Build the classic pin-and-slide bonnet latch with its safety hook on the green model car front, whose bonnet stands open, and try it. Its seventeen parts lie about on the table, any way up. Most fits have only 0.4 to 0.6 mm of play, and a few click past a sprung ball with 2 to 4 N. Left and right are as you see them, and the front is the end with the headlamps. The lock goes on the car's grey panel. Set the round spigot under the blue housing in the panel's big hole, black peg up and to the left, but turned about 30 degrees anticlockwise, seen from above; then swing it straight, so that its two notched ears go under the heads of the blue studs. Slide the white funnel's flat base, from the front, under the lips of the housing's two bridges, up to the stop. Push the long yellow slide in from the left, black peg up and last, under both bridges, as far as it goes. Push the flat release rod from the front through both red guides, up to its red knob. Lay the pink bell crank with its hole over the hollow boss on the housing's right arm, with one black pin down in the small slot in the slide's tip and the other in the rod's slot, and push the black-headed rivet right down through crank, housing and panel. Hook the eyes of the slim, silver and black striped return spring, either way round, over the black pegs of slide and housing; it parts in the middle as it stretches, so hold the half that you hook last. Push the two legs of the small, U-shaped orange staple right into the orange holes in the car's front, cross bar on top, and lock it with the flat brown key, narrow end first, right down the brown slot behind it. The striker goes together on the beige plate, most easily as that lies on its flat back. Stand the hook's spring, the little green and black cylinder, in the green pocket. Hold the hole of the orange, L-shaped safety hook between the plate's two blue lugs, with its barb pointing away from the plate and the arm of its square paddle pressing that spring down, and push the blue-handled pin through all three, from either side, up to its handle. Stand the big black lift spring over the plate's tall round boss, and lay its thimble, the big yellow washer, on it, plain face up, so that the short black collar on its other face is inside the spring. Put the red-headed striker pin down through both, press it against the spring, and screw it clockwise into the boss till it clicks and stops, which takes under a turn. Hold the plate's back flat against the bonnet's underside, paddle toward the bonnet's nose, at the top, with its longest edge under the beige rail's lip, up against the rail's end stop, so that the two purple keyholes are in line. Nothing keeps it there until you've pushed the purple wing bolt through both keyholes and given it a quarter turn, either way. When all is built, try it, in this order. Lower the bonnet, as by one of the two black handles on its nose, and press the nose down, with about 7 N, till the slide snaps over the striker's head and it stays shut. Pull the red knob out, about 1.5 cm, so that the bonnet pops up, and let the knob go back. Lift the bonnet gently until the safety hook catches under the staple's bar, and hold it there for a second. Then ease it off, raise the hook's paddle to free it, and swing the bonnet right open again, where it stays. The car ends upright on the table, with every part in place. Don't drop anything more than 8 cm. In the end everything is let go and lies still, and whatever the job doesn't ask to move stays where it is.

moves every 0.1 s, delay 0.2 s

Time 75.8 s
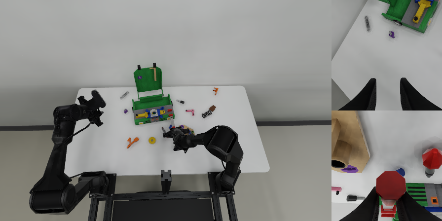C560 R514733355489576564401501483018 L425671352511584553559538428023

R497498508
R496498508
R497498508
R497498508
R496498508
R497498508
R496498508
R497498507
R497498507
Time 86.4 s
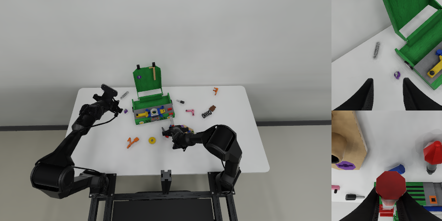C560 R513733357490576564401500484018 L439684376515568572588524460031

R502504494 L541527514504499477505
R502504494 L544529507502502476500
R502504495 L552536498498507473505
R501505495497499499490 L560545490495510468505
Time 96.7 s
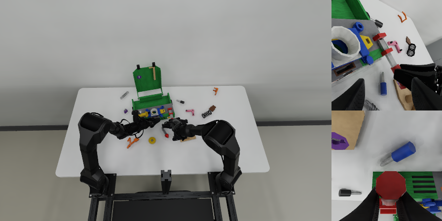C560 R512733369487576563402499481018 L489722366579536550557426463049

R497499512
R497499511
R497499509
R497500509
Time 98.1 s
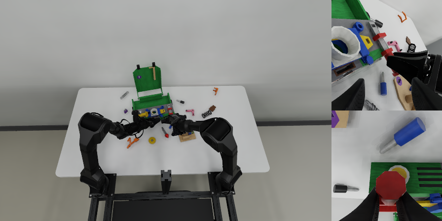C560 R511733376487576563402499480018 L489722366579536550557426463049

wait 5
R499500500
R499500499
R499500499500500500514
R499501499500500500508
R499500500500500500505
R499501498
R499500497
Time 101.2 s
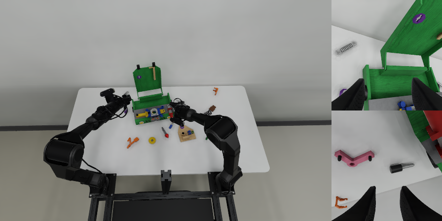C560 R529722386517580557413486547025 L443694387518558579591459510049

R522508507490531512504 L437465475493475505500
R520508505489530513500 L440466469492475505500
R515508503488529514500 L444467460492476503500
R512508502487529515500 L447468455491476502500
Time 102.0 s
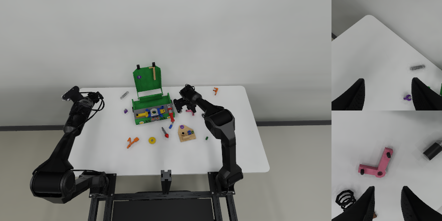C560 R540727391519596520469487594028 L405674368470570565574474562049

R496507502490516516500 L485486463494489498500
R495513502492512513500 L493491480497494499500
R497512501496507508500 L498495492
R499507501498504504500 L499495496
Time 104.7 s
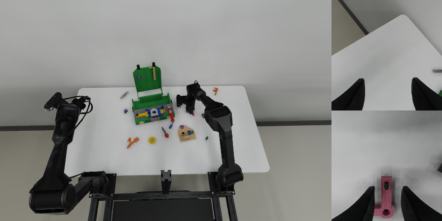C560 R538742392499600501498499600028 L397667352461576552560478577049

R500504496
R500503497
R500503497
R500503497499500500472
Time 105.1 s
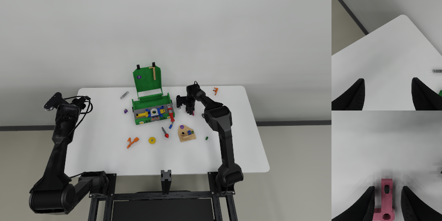C560 R539743392499600500498500600028 L397667352461576552560478577049

R500503497499500500472
R500502498499500500485
R500502498499500500490
R500502498499500500490
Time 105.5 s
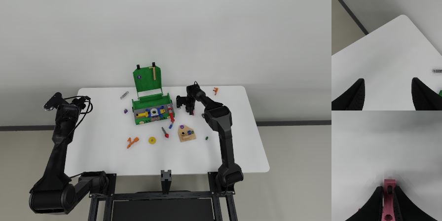C560 R539744392499600500498500600011 L397667352461576552560478577049

R500501499499500500490
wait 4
R500496500 L520507498496503490500
R500491500 L539514497493505480500
R500484500 L556521495490506471500
R500476500 L564525495488507467500
R500467505504504500490 L567527495487508466493
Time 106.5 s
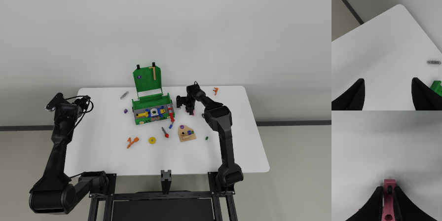C560 R538743391499600499499501600011 L403668351472582550558473577049

R500459510508508499490 L568526495488509466493
R500463516515516500490 L568525494488509466492
R501472519519521500490 L568526493487509466495
R500479520523525502490 L568527492486509466493
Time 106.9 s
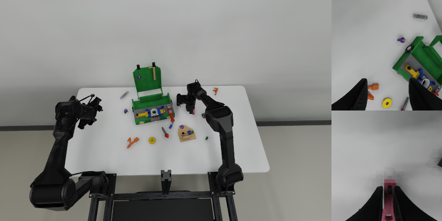C560 R539737391499600500505500600011 L425675350509591541552461576041

R497483521525526504490 L568526492487508466495
R493480520526525508490 L568525492487508465493
R490477519526524511490 L568523494488508465495
R485474516525522516490 L566522495489507466493
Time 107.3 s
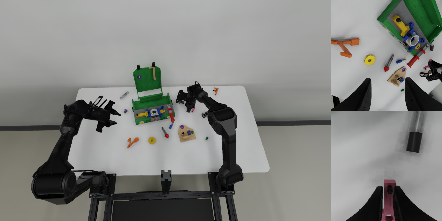C560 R539734396500598520534481592011 L446683348547585526542453578032

R482471513525521519490 L565521495489507466495
R477469508523518523490 L562520495490506469500
R473468503521516526490 L559519495490506471500
R468466497518513530490 L553519495493504479500
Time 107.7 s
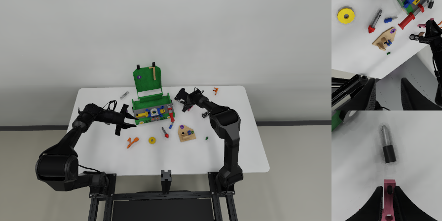C560 R535731399494590543561469573011 L468690346577563511530449581025

R465465492516511532490 L548519496495502485500
R463465486513508533490 L531513497497501492500
R462465481510507535490 L515508498498500497500
R462465474505504537490 L505505497
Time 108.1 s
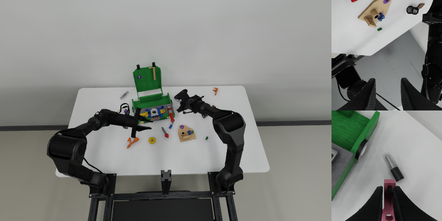C560 R527724396478577559581480556011 L485695346590544504522449583025

R461464468502501538490 L502505496
R461465462498498537490 L502504496
R462466458496496536490 L502504496
R464467453493495535490 L501504496
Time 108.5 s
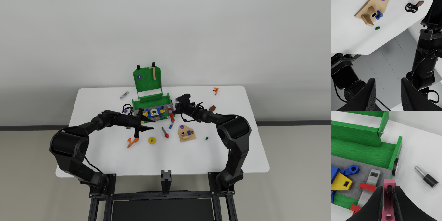C560 R517717387456563564587513547011 L487696346590542504521448583025

R466467450491494534490 L500503497
R470468450489493531490 L500502499
R474470451488492529490
R480475461491492522490
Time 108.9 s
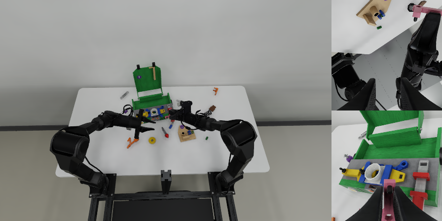C560 R507711372434549557575550543011 L487697345591542503521450584025

R485478469494493517490
R488481475496494513490
R490482477497494511490
R490482477497494510490
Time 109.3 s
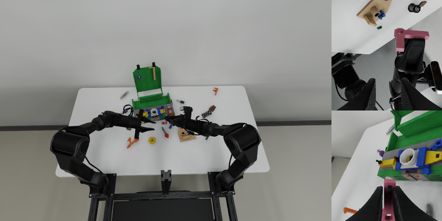C560 R502706360422539548559572537011 L487697345590542503521450584025

R490482477497494510490
R491485483499495508490
R493487489501496505490
R495488493503497503490
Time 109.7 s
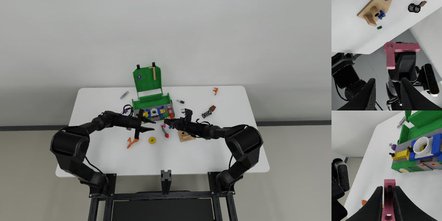C560 R501704355417535543551580533011 L487697345590542503521450584025

R496489494503497502490
R496489495503497502490
R496489495503497502490
R496491496503497502490
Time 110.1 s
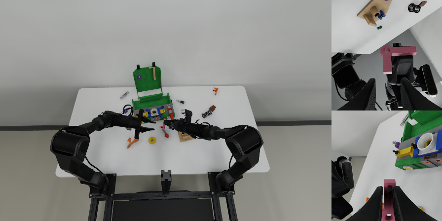C560 R500703353416534542549581533011 L487697345590542503521450584025

R497495497502498501490
R499498499
hold
hold
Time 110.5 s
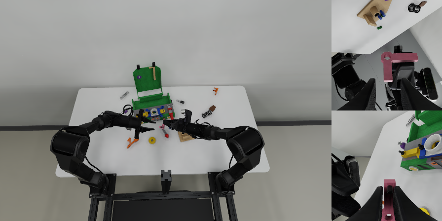C560 R499701352414531541547581535011 L487697345590542503521450584025

hold
hold
L506502500
L511504500
L509504501
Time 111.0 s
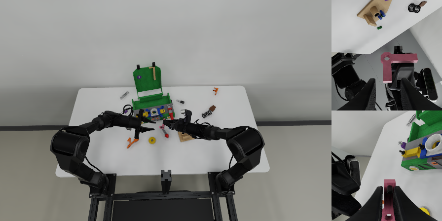C560 R499701352414531541547581536011 L487697345591542503521450584025

L509504503
L509504504501500500500
L510504504
L507502504
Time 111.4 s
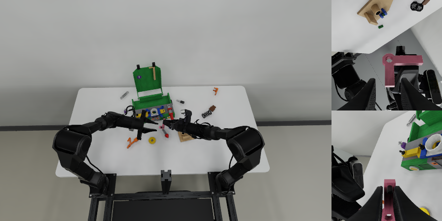C560 R499701352414531541547581536011 L490699344591542502521451584025

L506501504
L506502504
L508502504
L508502504
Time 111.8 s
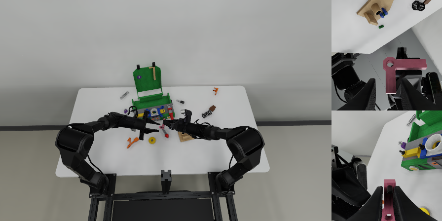C560 R499701352414531541547581536011 L493700344591542501522451584025

L506501504
L503500504
L501499504
L501499504
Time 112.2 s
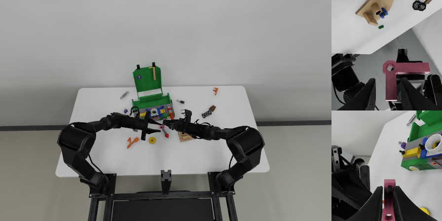C560 R499701352414531541547581536011 L495701344591542501522451584025

L501499504
L500499503
L500499502
hold
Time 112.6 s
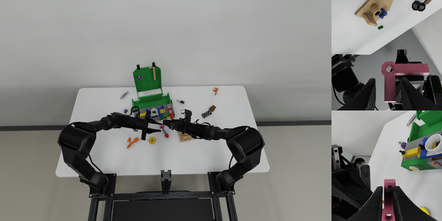C560 R499701352414531541547581536011 L495701345591542502522450584025

hold
hold
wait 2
L500499500500501499475
L500499500500501499475
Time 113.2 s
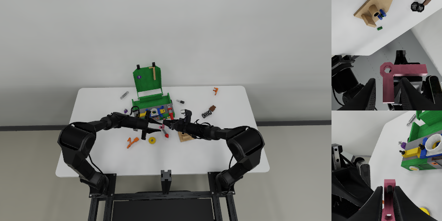C560 R499701352414531541547581536011 L495701345591542502521450584025

L500500500499500500490
L500499500499500500490
L500499500499500499490
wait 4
R500499500500500500514
R500500500500500500510
R500500500500500500506
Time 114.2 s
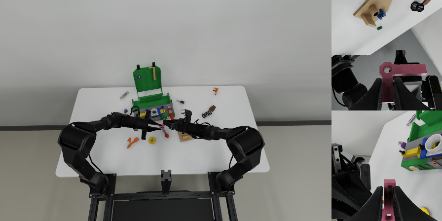C560 R499701352414531541547581536012 L495701345591542502521450584011

hold
hold
hold
R510496495
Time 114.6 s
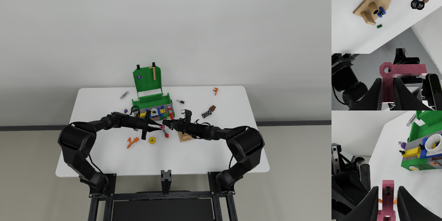C560 R499701352414531541547581536020 L495701345591541501521450584011

R519493491
R527492487
R529493486
R520492490
R510491494
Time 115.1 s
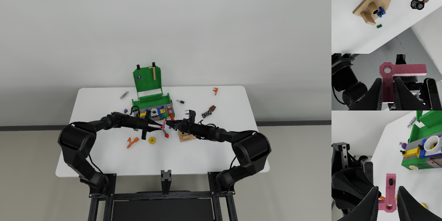C560 R505697350414530541546580538020 L495701345591541501521450584011

R505486498 L498501500
R504483500 L495500500
R510477513501506497500 L493498500
R516473524503511495500 L491497499
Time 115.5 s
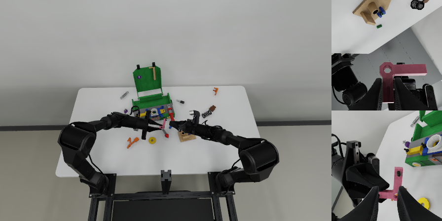C560 R508693347413529540545581538020 L495701345591541502521450584011

R530476541506520491500 L491494502505502506490
R541481552508526489500 L491490506509504512490
R552484556508530487500 L496489516515505520490
R559484556508532487500 L500490523519505525490
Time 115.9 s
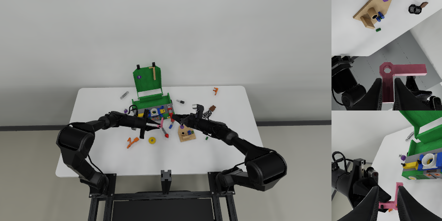C560 R513684354420532551554576537020 L492700347590544503522449583011

R566482549506533487500 L503491526522504528490
R570481543505534487500 L504492527522504529490
R574481534502534488500 L503493528523504529490
R576481527500534488500 L503494530523503529490
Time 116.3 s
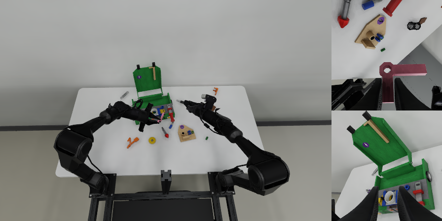C560 R530679371446536576574563523020 L493698354575565509541443571011

R579482517497534489500 L503500531523503529490
R580483508495534490500 L503504532523503529490
R581485496491534492500 L503508533524503529490
R580487487488533493500 L503510534524503529490
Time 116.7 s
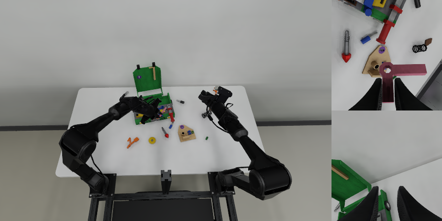C560 R554672380482540590586551495020 L495697362551583522564446555011

R575490472484532495500 L504512534525503529490
R570493462481531497500 L505514534525504529490
R559496450478528500500 L505518533524504529490
R549499443476526503500 L505520532523504529490
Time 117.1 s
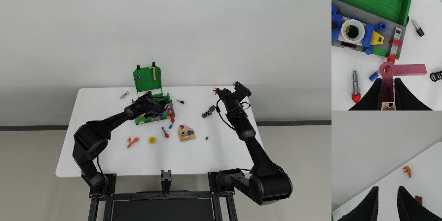C560 R579667375517550585581541459020 L496702372524588542582459540011

R534501443477520505500 L505521532523505528490
R523502445478516507500 L505521532524505528490
R512503464485510505500 L505522529522504525490
R504503480492505503500 L505523525520504522490
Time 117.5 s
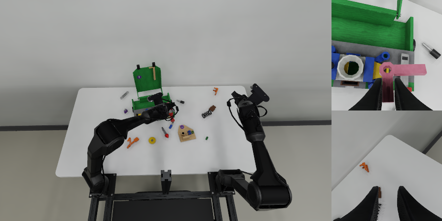C560 R594665359536568563566529431020 L498712381499579561594481527011

R501502492497503502500 L504522517514503514490
R501501496 L503520511509502507490
R501501497 L503509506505501502490
R501501497 L503500504504501500490
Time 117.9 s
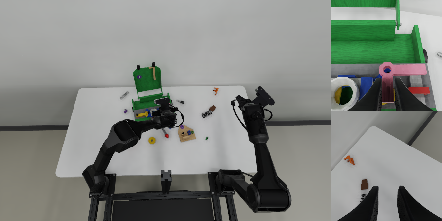C560 R596666353538574555562524425020 L498724388485566573598499521011

R501501498 L504495503503501500490
L504494502
L503494502
L503494502
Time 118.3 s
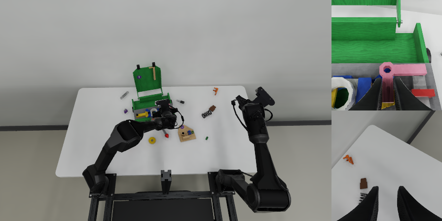C560 R596666352538575554561524424020 L498726389484565574598499522011

L503494501
L503495501
L502496501
L500497501
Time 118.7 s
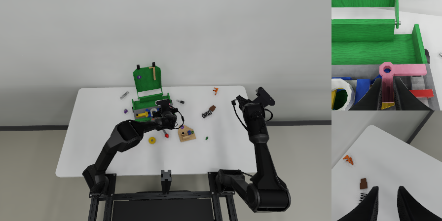C560 R596666352538575554560524424020 L499726389485564575598499520011

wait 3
L499500500
L499502500
L499503500
L499503500
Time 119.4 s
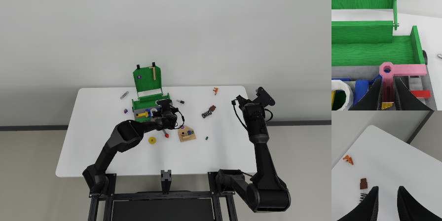C560 R596666352538575554560525424020 L499725389485563576598499520011

L498505500
L498506500
L498506499
L498506499
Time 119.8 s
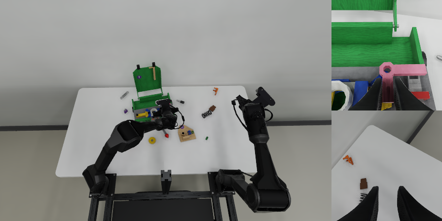C560 R596666352538575554560525424020 L499725389485563576598498521011

L498506499
L498507499
L498506499
L498506499
L499505499
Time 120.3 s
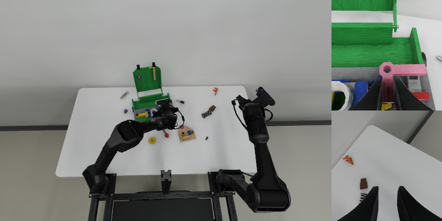C560 R596666352538575554560525424020 L499725389485563577598498521011

L499503500
hold
hold
hold
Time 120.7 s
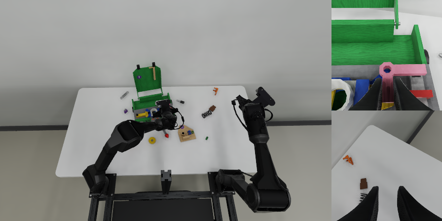C560 R596666352538575554560525424020 L499726389485563576598499520011

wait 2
L500501500501501500490
L500502500
L501503500
L501503500
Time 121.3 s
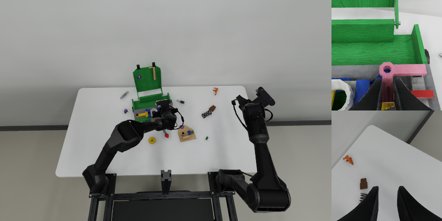C560 R596666352538575554560525424020 L499726389485563576598499520011

L501503500
L500503499
L500504500
L500505500
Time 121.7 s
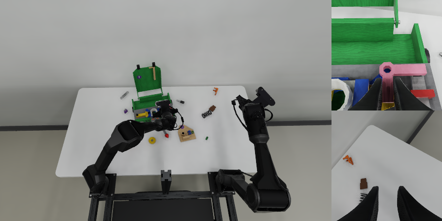C560 R596666352538575554560525424020 L499727389486563577598499520011

L500506500
L500506500
L500504500
L500502500
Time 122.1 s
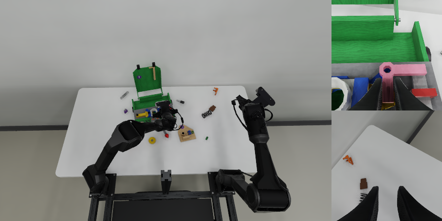C560 R596666352538575554560524424020 L499729389486563577598499519011

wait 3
L500499500
L500497500
L500497500500501500514
L500498500500501500506
L500498500
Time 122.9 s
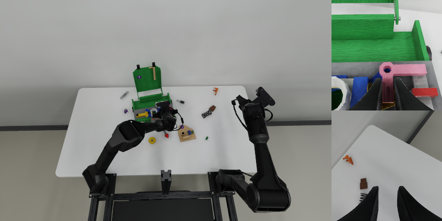C560 R596666352538575554560524424020 L499729389486563577598498519012

L500496500
L500496501
L500496501
L501496501
